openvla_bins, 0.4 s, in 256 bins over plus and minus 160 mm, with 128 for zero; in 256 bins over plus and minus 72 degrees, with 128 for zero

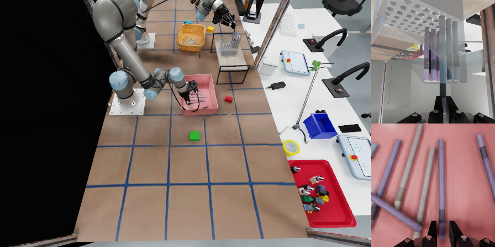R 25 -156 1184, 26 43 87, 21 85 -48, 17. L 348 -692 1141, 58 81 -7, 79 -54 29, 7. Camera 979, -1 -49 -87

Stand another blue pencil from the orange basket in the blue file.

129 129 130 128 128 128 50 128 130 130 128 128 128 1
